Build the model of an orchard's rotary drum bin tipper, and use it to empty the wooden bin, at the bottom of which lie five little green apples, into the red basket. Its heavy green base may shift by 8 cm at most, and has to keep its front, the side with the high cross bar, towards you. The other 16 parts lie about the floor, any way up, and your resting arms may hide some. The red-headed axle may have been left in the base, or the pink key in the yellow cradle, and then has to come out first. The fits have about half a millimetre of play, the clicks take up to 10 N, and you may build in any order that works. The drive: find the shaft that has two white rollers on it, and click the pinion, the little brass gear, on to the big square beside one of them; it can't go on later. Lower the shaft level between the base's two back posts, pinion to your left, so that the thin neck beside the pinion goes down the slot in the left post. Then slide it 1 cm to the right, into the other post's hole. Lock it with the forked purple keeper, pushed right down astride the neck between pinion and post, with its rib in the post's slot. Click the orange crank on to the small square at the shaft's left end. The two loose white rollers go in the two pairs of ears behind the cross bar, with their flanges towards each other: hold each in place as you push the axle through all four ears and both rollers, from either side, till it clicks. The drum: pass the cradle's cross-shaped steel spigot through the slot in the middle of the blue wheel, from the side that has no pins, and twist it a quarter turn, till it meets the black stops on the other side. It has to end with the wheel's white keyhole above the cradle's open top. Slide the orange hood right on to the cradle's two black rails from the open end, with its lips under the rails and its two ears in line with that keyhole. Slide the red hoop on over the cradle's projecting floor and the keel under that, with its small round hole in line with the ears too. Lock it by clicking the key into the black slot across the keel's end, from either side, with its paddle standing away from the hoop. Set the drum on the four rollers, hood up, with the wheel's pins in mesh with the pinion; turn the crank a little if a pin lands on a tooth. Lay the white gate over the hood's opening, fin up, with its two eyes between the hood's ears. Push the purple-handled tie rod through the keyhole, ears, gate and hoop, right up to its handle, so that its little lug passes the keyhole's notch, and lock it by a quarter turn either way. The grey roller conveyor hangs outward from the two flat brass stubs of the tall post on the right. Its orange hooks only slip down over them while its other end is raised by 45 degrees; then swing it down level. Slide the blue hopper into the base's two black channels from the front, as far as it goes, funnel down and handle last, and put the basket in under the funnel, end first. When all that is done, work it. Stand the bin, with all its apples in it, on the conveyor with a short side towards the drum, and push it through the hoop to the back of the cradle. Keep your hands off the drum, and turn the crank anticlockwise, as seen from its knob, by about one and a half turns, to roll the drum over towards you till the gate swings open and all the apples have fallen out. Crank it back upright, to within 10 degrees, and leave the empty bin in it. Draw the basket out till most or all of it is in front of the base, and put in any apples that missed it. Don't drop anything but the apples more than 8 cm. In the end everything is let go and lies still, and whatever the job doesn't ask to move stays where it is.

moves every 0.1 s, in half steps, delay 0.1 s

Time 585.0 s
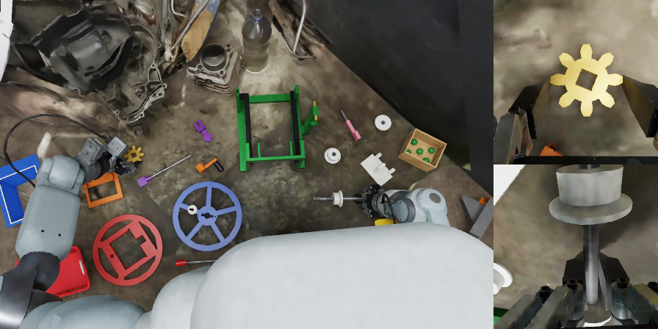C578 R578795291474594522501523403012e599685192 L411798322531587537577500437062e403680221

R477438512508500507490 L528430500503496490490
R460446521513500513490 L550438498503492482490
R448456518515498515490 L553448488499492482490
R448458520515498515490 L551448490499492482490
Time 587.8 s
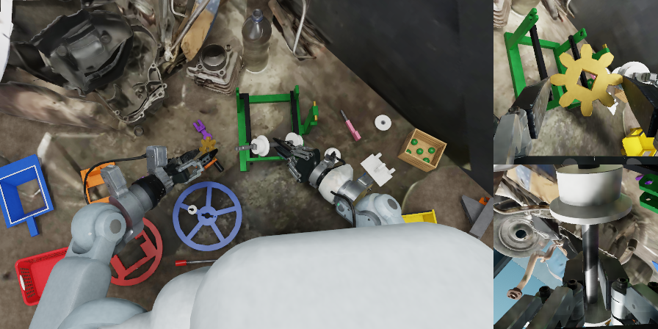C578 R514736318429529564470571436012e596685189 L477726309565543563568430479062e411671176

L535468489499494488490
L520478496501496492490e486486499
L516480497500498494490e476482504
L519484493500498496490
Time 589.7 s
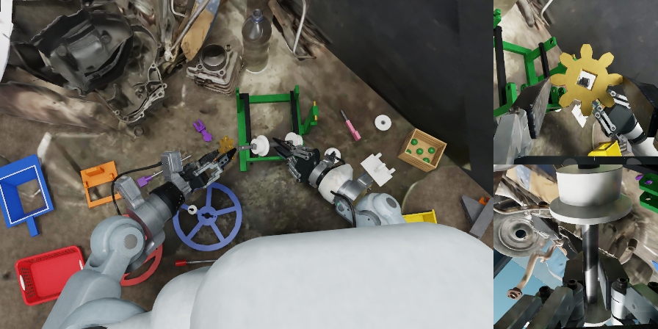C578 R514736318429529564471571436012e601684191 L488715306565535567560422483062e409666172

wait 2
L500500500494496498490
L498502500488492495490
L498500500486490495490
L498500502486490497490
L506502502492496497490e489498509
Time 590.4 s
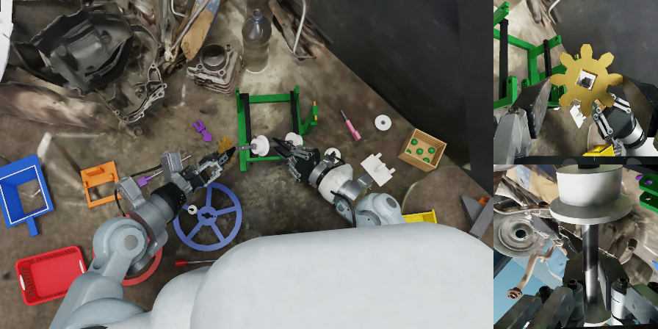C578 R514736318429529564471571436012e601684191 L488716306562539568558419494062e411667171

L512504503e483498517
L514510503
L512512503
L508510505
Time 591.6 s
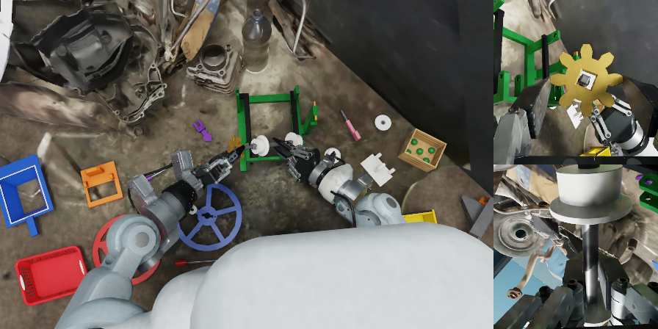C578 R514736318429529564471571436012e601684191 L493719308562540568557418496062e411670175

L510510505
L510508503
L506508504
L504508504
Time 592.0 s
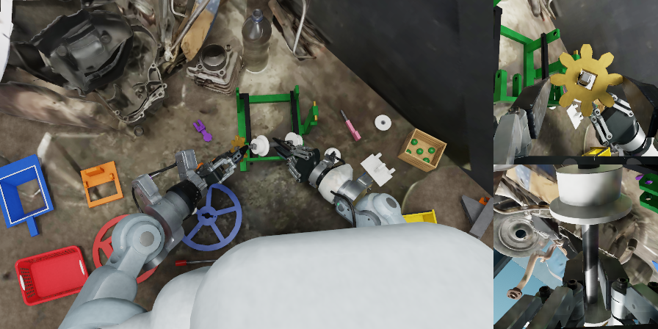C578 R514736318429529564471571436012e601684191 L495720308562540568557418496062e412671175

L502506504
L502506502
L504506502
L508510505
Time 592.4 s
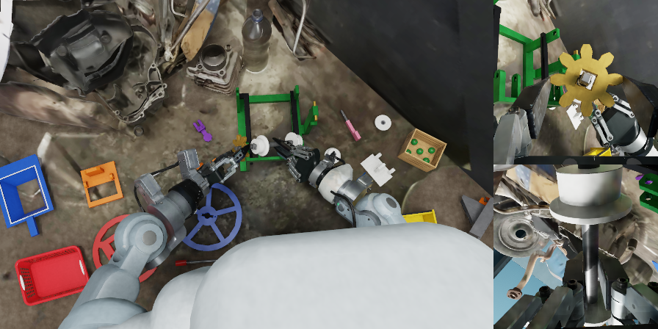C578 R514736318429529564471571436012e601684191 L496721308562540568557418496062e413672176

L510512505
L514512505
L514512505
L512510505
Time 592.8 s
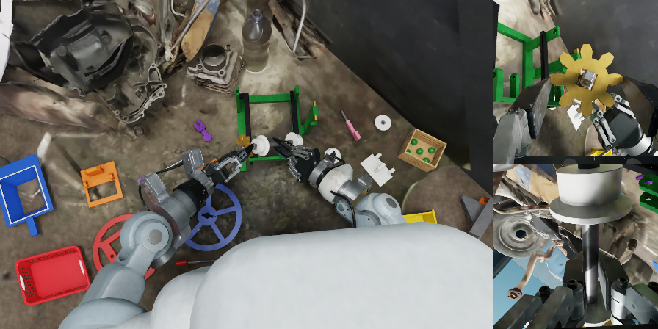C578 R514736319429529564471571436012e601684191 L498722309562540568557418496062e414674177

L512510505
L512510505
L510508503
L506508502
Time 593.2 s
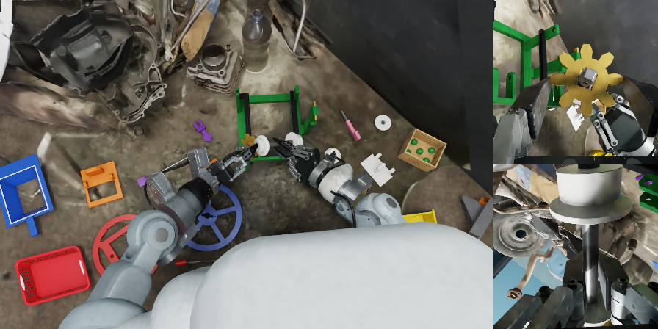C578 R514736319429529564471571436012e601684191 L500724310562540568557418496062e416676178

L504508502
L504506504
L504506504
L504506504
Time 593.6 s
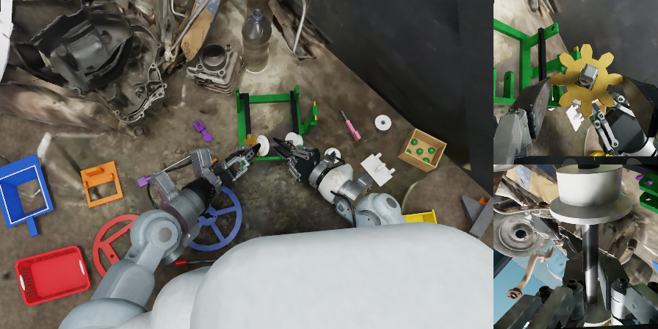C578 R514736319429529564471571436012e601684191 L502725310562540568557418496062e417677178

L506506502
L506506502
L506506502
L506506500
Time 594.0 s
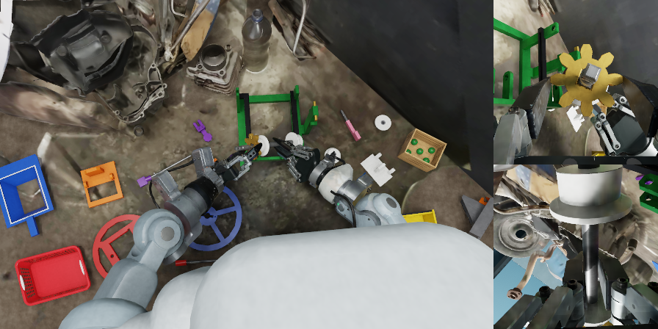C578 R514736319429529564471571436012e601684191 L503726311562540568557418496062e418678179

L504506498
L504506496
L506508494
L506506494
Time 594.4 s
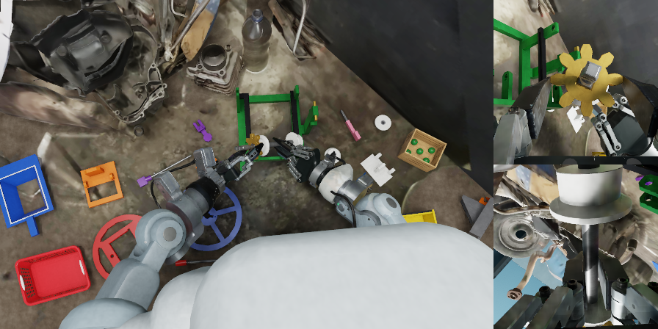C578 R514736319429529564471571436012e601684191 L503726311561540569557418496062e418678179

L504506494
L504506494
L504504494
L504504494
L504506494
L504506494
L504504494
L504504494
L504506494
L504506494
L504504494
L504504494
L504506494
L504506494
L504504494
L504504494
L502502496
L500498500
L500500500500500500517
L502500498500500500517
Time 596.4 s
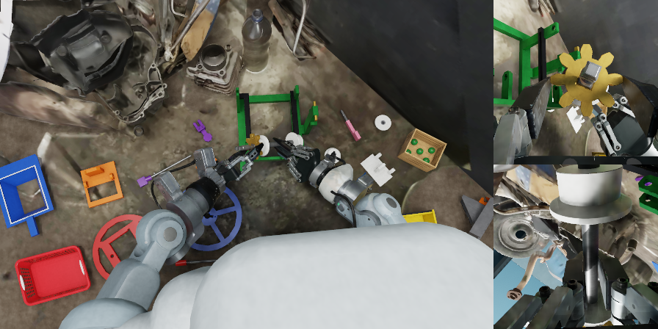C578 R514736319429529564471571435012e601684191 L503726311561540569557418496062e418678179

L502500498500500500515
R508504505 L500502498500500500506
R508504505
R506504502
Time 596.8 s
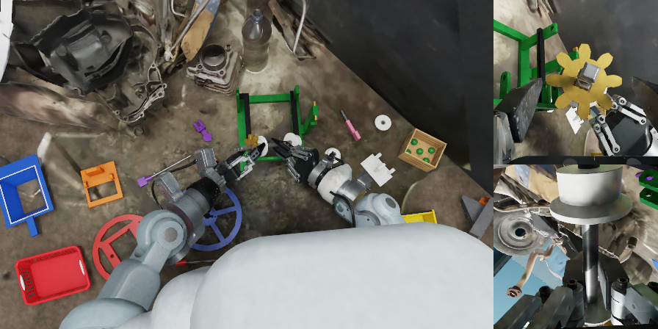C578 R513736318428528564471571435012e601684191 L504726311561539569557418496078e419678178

R504504500 L500504500
R502504500 L500504500
L500504498
L498504500
L483494483
L467484463
L457476455
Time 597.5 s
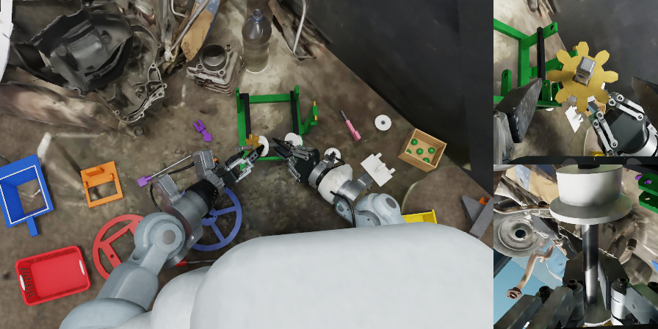C578 R514736318429529564471571435012e601684191 L502725308561539569557418496078e417676177

L457474453
R500506524487500489490 L458494471495498508500
R498514548476500478490 L459516489493494514500
R493498564478498478490 L467536514491490517500
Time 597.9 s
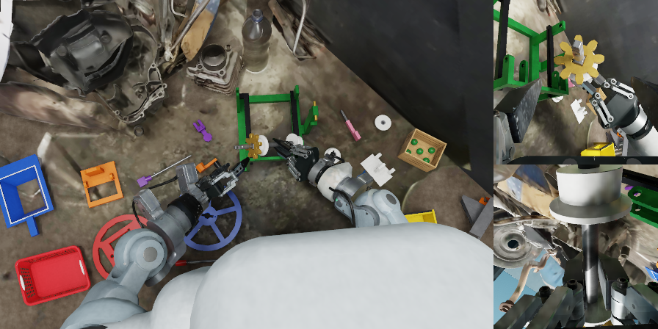C578 R514740321431539561475567430012e601685195 L493723301559542569559420499078e412667171

R491496564478498478490 L472552528489488519500
R491502562478498476490 L479552537489490519473
R491500564478496478490 L479556537487490519473
R491502564476496478490 L479556539489490519480
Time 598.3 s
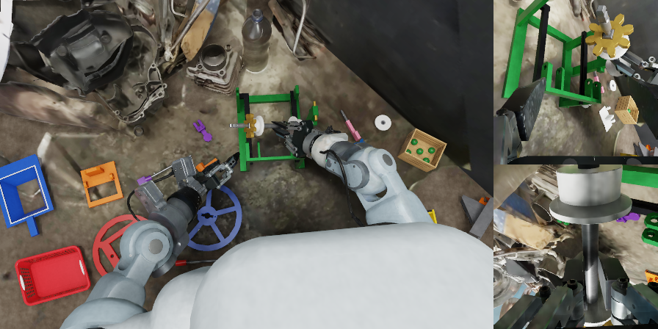C578 R514742332439561551487556418012e599692212 L487732307546556569570429511064e416672174

R495508566476498476490 L479556537488490521494
R493510564476498476490 L479558535486488521500
R495512562474498476490 L481556537487488519500
R495512562474498476490 L479558537489490519500
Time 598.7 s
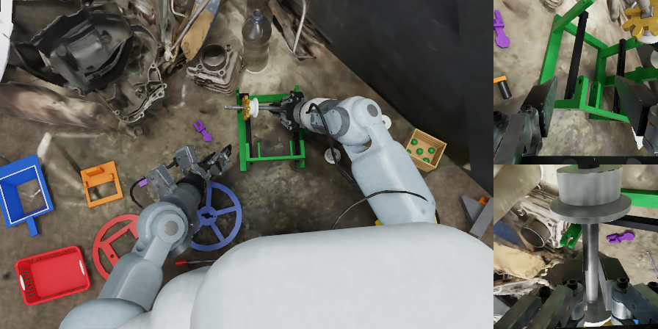C578 R513745344451579537497540409012e594695238 L483744314531568567578441523051e423682181

R497514564474500476490 L477558536489490519500
R497516562472500474490 L477560534487490519500
R499516560472498474490e467444644 L477560536487490519500
R496530548479498480490e478448609 L477560536486488521500
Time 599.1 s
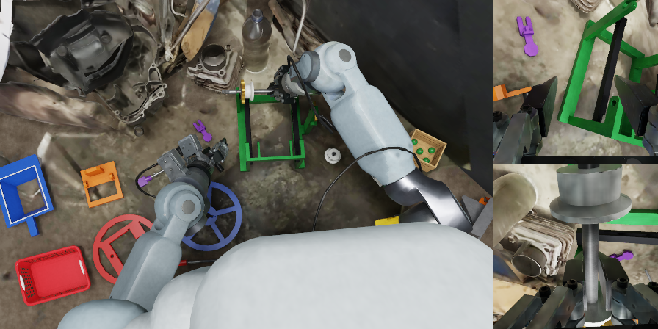C578 R512748356466592519503522402012e586691264 L478755321516577562582455534051e431691191

R503546536485500485490 L477560536486488521500e523528570
R503564512491502491490 L481560537487490519500e514524575
R500564502 L475560536486490521500
R504542494e508494507 L477560534486490521500
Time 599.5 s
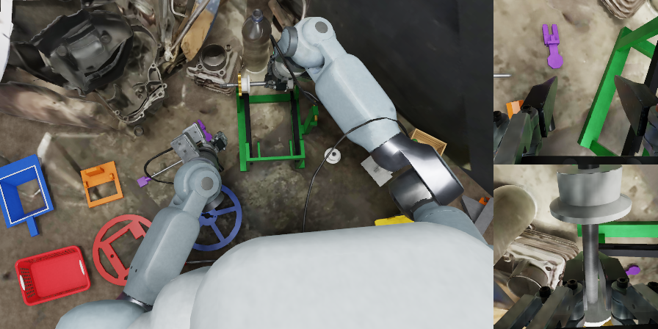C578 R511756363473596512505514401012e581685278 L473766329499583555584471545051e436696204

R503518490e519488511 L475560534486488521500
L482538521493492512500e500504554
R502498502 L487534519493494510500e490500551
R502498500 L478536520491494515500
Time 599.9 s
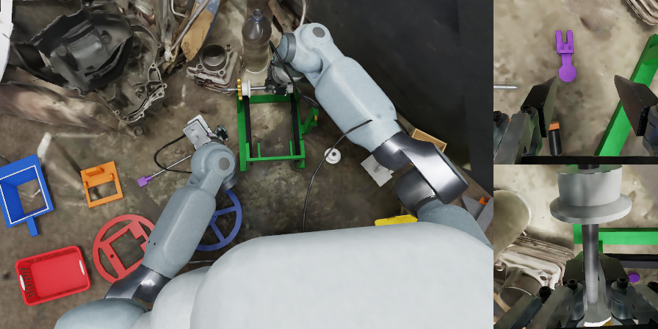C578 R511760362474596511505513401012e582684279 L471775334488586550583481552051e442699215

Re513488511 L484534523491494513500
Re515486513 L489524511495496508500
L487520509495496508500e487496535
L489520509495498508500e485494541
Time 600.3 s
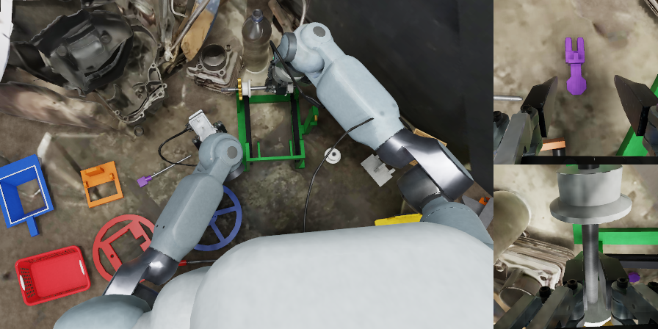C578 R512760362474596511505513401012e584682280 L468781337479587544582491557051e444700224

L487516515495498510500
L487518507495496508500
L491516507498498506500e494496530
Re507490509 L489514507496498506500e486494531
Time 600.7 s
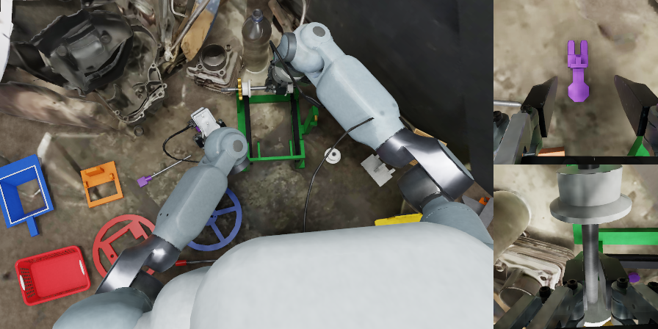C578 R512760362474596511505513401012e584682280 L467784339474587542581496558051e444699231

Re509490509 L487512509496498506500
L489510509
L494510502
L496504502e495496512
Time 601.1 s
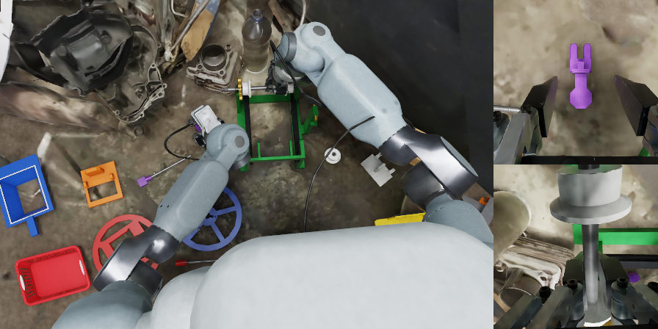C578 R512760362474596511505513401012e586681281 L466786341471587540580499559051e443698235

Le495498510
L492500501
L492502499
L494502500
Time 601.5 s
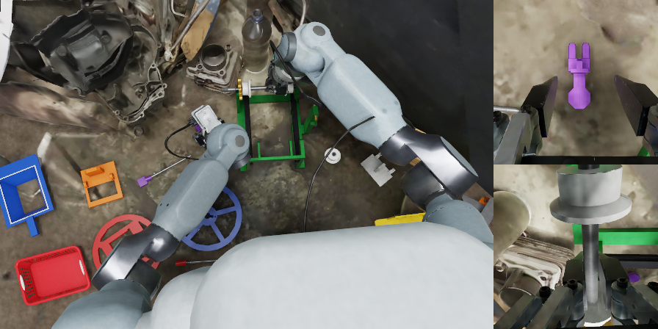C578 R512760362474596511505513401012e586681281 L466787341472587540580499559051e442698236

L494502500
L494502500
L494502500
L494502500
L496500500
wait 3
R500500500500498502490
R502500500
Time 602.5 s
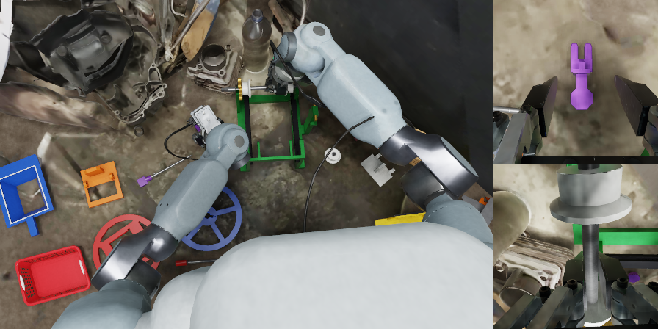C578 R511760362474596511505513401012e586681281 L465787341471587540580500559051e442698236

R504508502
R502514500
R502514498
R500512496
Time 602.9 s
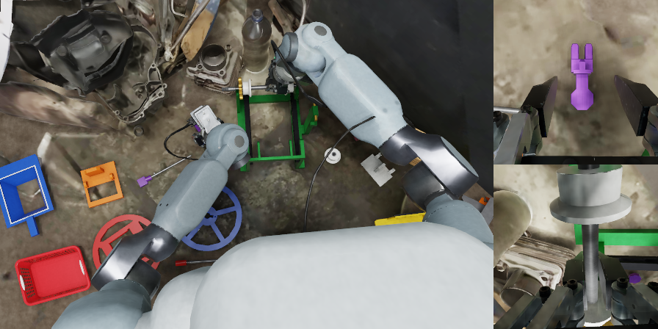C578 R512761363473596511506513401012e586681281 L465787341471587539580500560051e442698236

R500510496
R498512496
R498512496
R498512496
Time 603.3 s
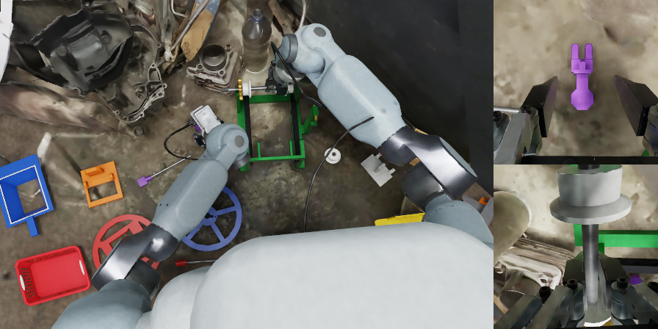C578 R512762363473596511506513401012e585681281 L465787341471587539580500560051e442698236

R500512496
R500512496
R500512496
R500514496
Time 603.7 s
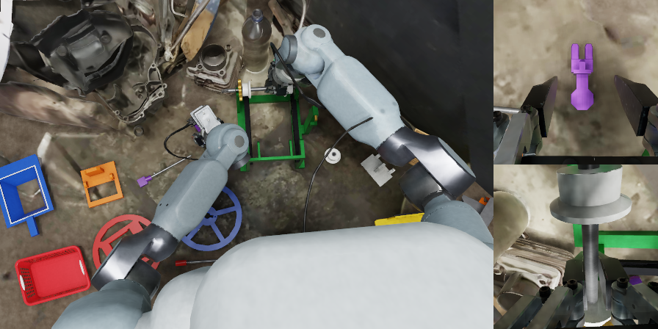C578 R512763363473596511506513401012e585681281 L465787341471587539580500560051e442698236

R500500500
R500500500
hold
hold
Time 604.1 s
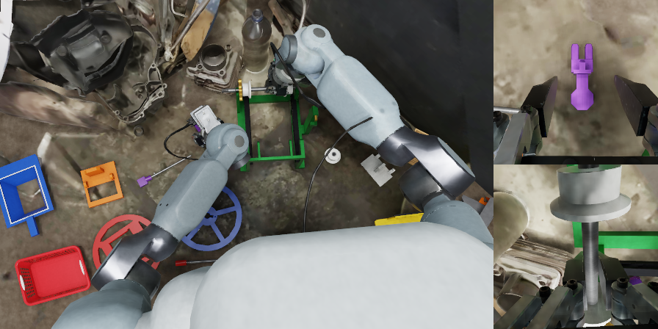C578 R512764363473596511505513401012e584681281 L465787341471587540580500560051e442698236

hold
R500498500
R500494500
R500494500
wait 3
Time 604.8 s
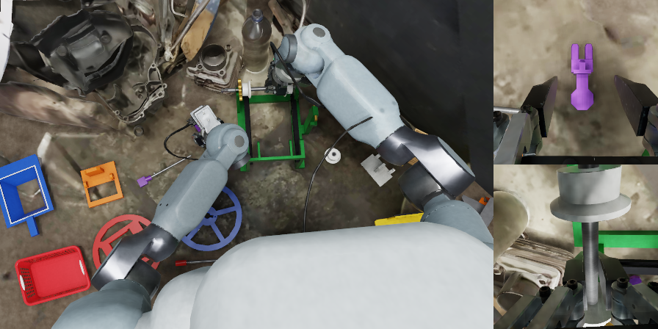C578 R511763363473596511506513401012e584681281 L465787341471587540580500560051e442698236

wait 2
R502500498500502496490
R504500494498502494490
R498502494
R496506498
R496508500
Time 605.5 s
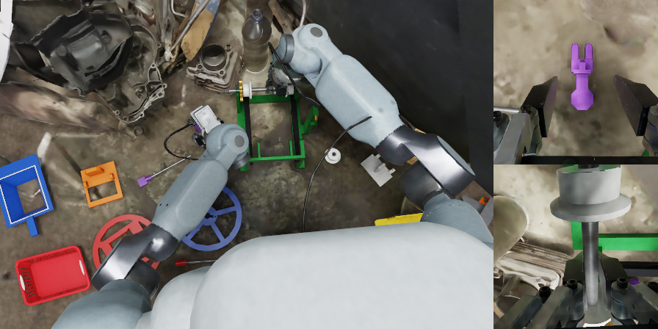C578 R512763362476596511505512401012e584681282 L465787341471587540580500559051e442698236

R500510500
R500510498
R498510498
R500512498
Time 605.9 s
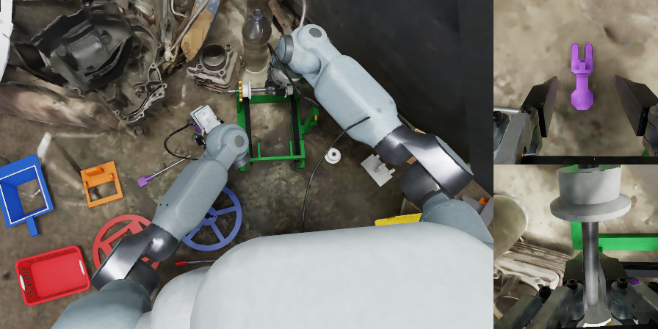C578 R512764362476596510505512401012e584681282 L465787341471587540580500559051e442698236

R500500500
R500500500
hold
hold
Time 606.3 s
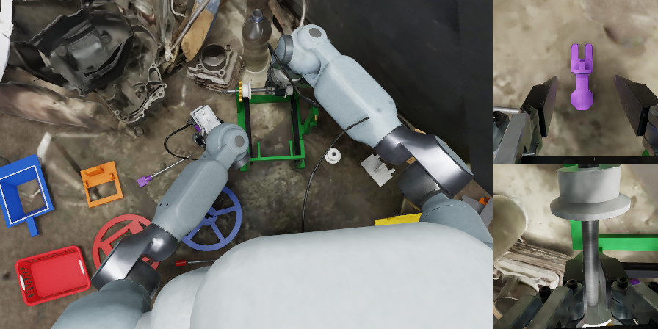C578 R512764362476596510505512401012e584681282 L465787341471587540580500559051e442698236

hold
R500498500
R500494500
R500494500
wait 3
